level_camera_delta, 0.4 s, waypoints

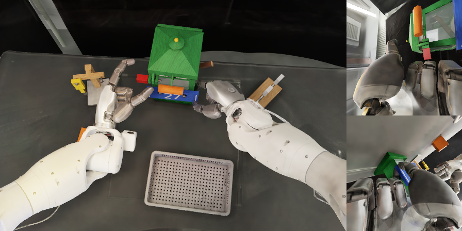R 63 885 332, -58 80 13, -17 3 -98, 8, tips -42 -85 194, -41 -100 193, -25 -77 96, -5 -80 91, 13 -87 82. L -75 736 327, 86 -14 50, -43 34 84, 94, tips -59 45 197, -62 156 196, -25 77 98, -4 79 93, 14 85 83. Camera 950, 0 95 30, 100 0 0

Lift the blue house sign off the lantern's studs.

R500502500504503501492t500500500
